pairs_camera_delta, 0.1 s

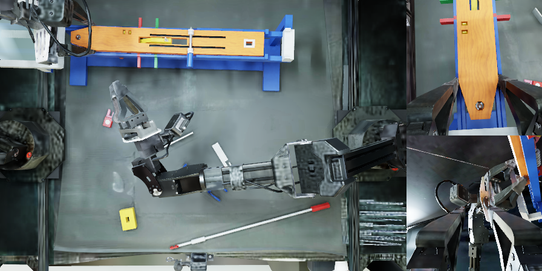R -170 -94 587, -34 -92 -19, -49 1 87, 28. L -246 -213 649, 63 3 78, -4 100 0, 51. Camera 839, 0 -2 -100

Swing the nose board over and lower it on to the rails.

R: position x=+0 y=+0 z=+0 grip=+1 | L: grip=-36
